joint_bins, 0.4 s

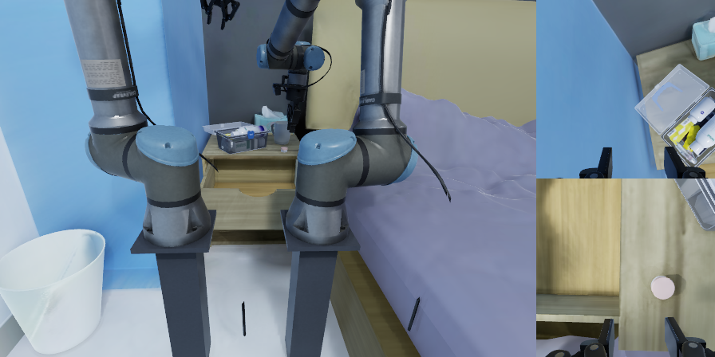R joints -78 -104 -106 -60 93 -82, 555 -173 110, -1 7 -100, 100 6 0, 45. L joints 60 -93 79 -93 -64 -15, 585 120 485, 47 23 -85, -12 -94 -32, 47. Camera -563 -1 375, 91 -7 -40, -6 -100 3

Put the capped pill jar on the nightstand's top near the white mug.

127 131 128 125 128 127 133 128 128 128 128 128 128 137
